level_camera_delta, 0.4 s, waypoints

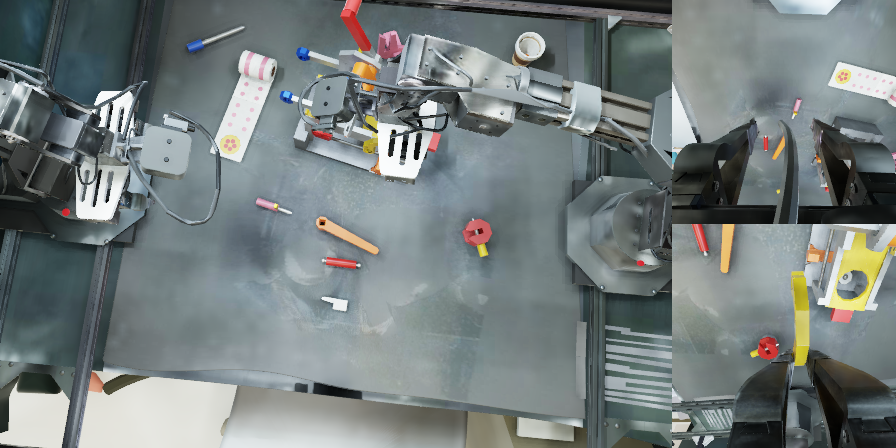R 104 683 233, 9 100 -4, 18 2 98, 8. L -242 668 184, 22 98 -2, 9 0 100, 48. Camera 919, 1 98 19, 100 -1 0

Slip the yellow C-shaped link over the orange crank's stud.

R492478553500511494492 L500500500500500500501
